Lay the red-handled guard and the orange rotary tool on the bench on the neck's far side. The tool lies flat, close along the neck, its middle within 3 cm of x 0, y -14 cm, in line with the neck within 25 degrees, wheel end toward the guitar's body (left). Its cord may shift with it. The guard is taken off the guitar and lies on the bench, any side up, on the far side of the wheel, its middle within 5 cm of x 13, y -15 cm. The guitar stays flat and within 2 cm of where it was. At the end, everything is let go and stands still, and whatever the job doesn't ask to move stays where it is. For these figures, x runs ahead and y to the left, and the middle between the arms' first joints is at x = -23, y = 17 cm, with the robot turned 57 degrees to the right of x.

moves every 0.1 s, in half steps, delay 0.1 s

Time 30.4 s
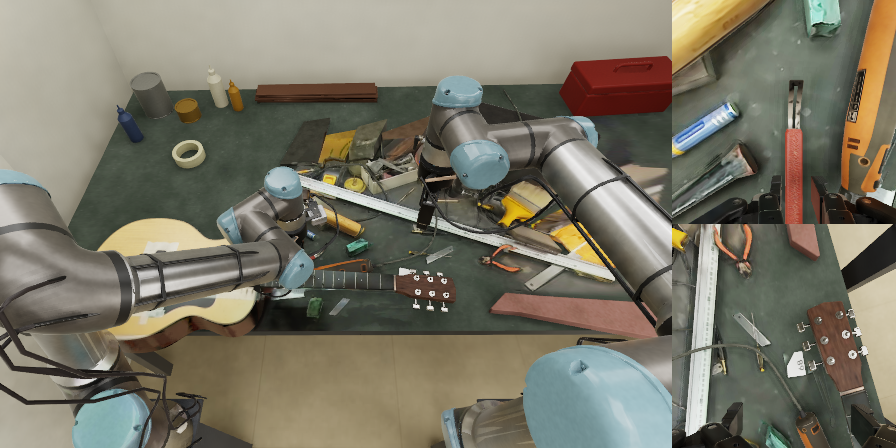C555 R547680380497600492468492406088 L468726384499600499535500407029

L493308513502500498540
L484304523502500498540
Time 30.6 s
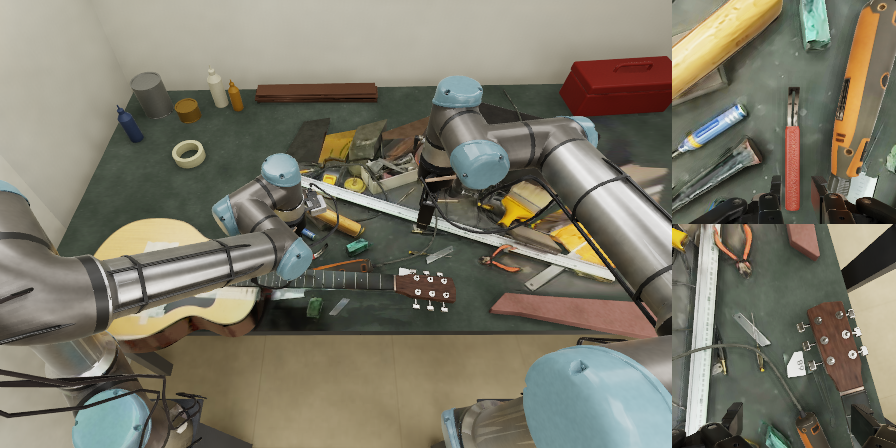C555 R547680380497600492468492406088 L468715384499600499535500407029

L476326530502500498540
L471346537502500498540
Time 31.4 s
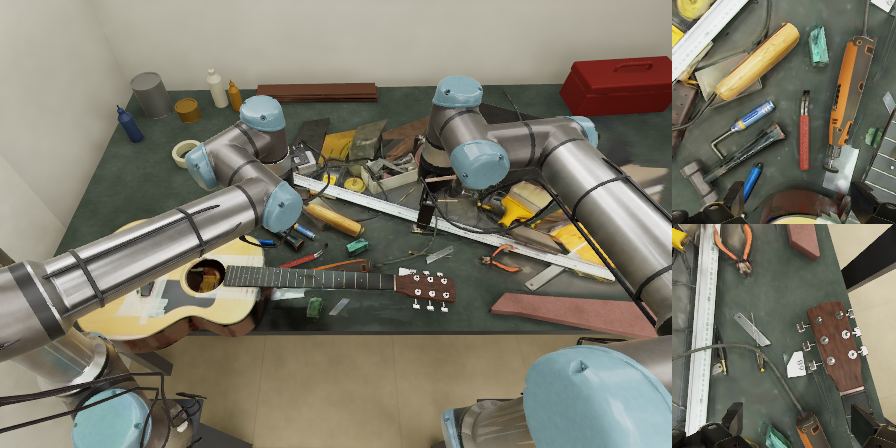C555 R547680380497600492468492406088 L463690390499600499535499407088

L500488502
L500490502
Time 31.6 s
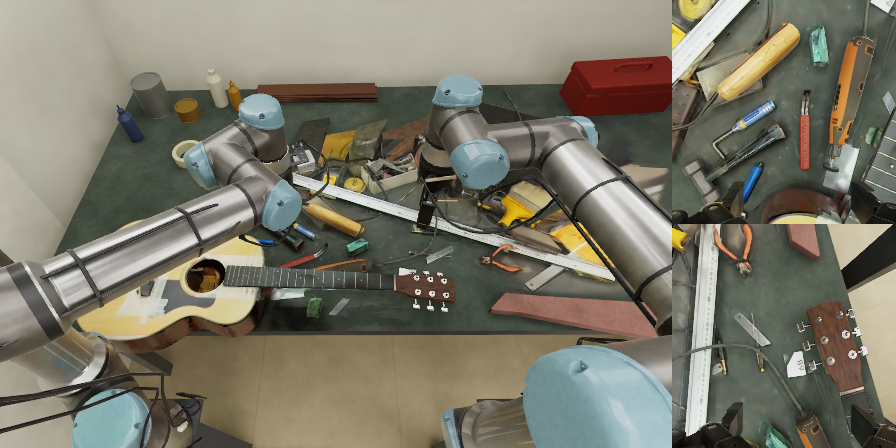C555 R547680380497600492468492406088 L463689390500600499535500407088

L500492502
L500494500
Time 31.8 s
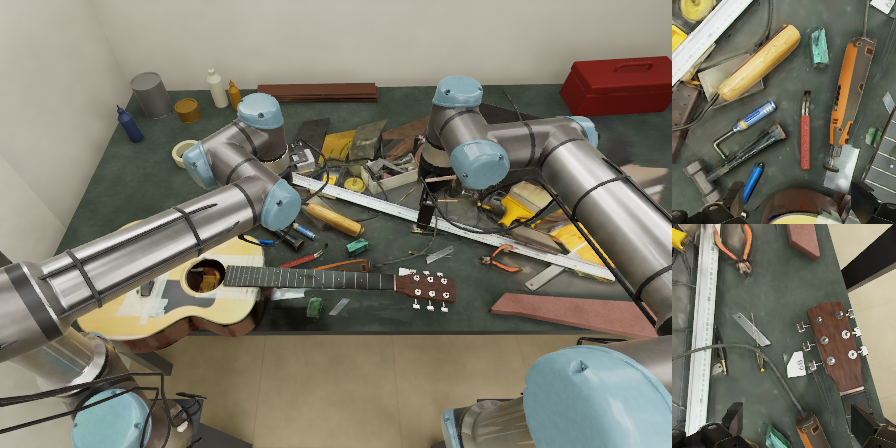C555 R547680380497600492468492406088 L463689390500600500535500407088

L502496500
hold
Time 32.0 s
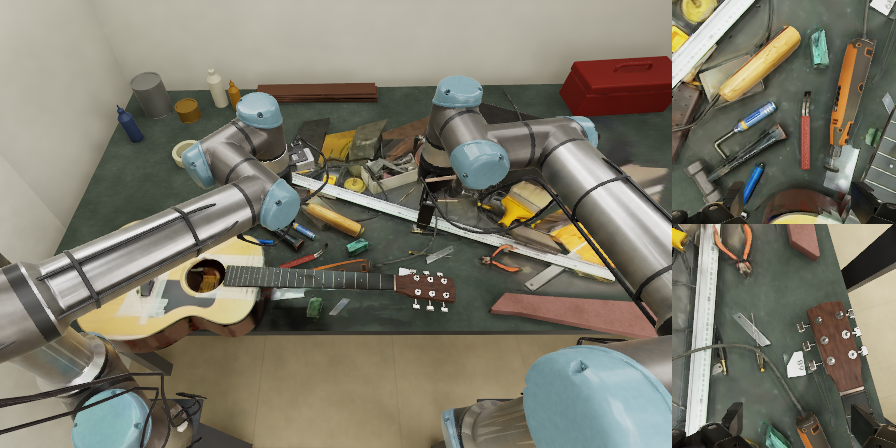C555 R547680380497600492468492406088 L463688390500600500535500407088

hold
hold
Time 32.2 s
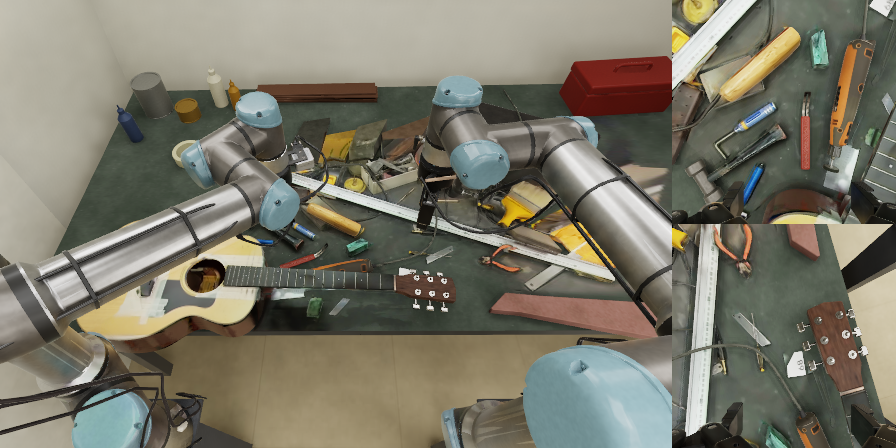C555 R547680380497600492468492406088 L463688390501600500535500407088

hold
hold
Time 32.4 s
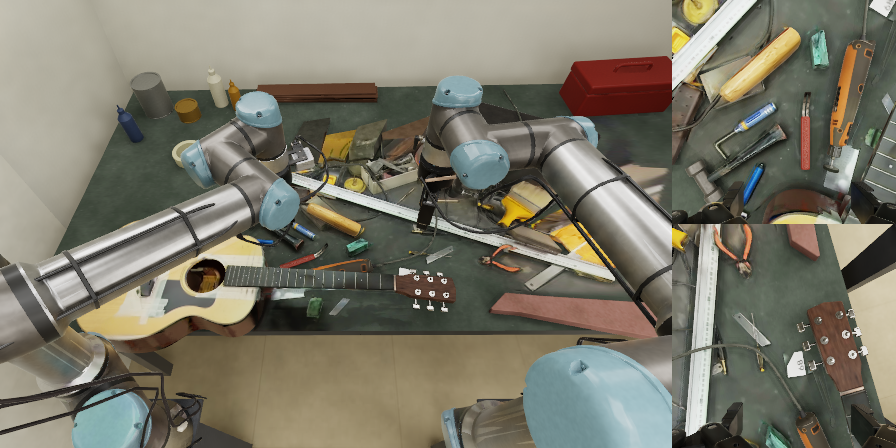C555 R547680380497600492468492406088 L463688390501600500536500407088

hold
hold
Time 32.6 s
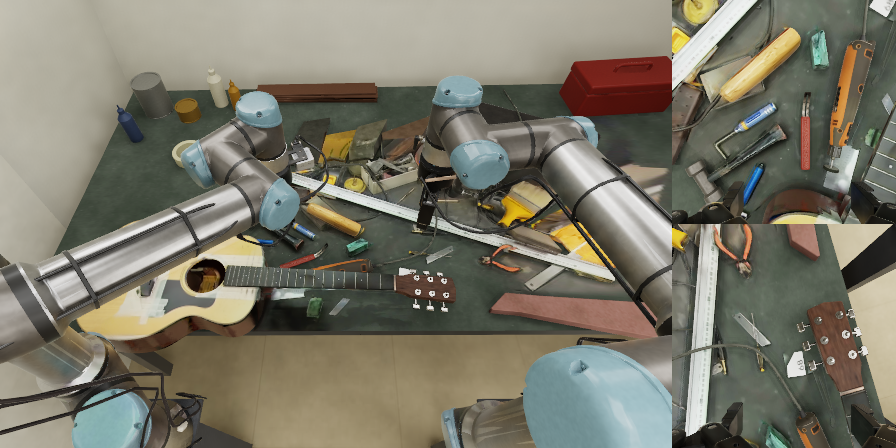C555 R547680380497600492468492406088 L463688390501600500536500407088

hold
hold
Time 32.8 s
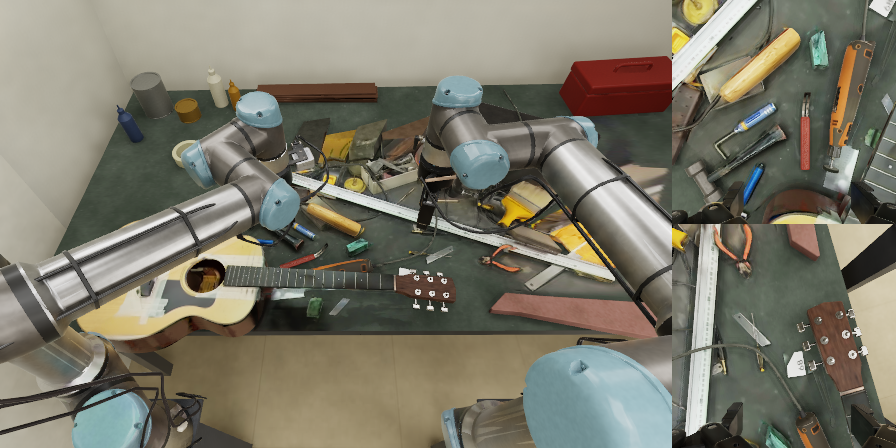C555 R547680380497600492468492406088 L463688390501600500536500407088

hold
hold
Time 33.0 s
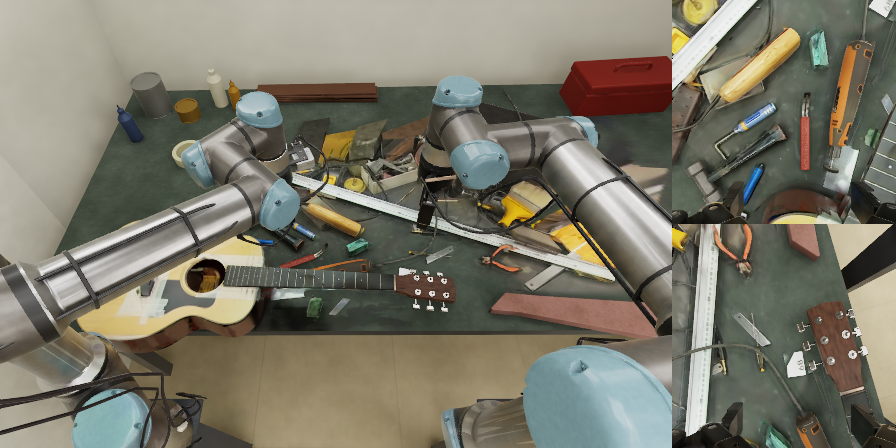C555 R547680380497600492468492406088 L463688390501600500535500407088

hold
hold
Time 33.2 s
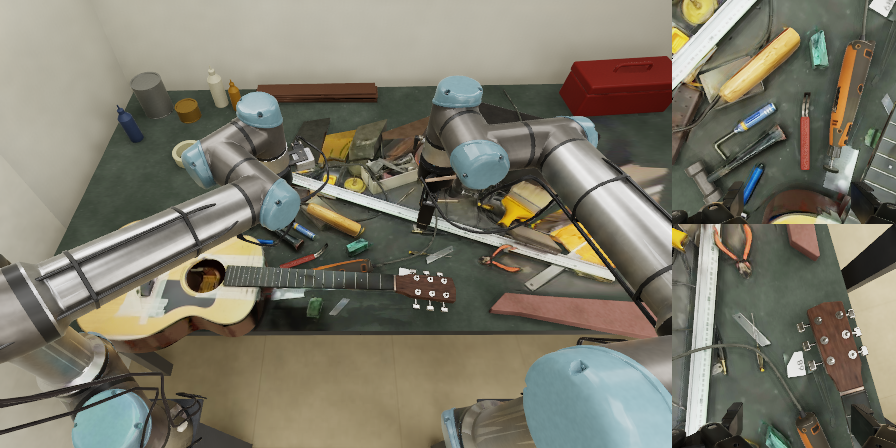C555 R547680380497600492468492406088 L463688390500600500535500407088

done
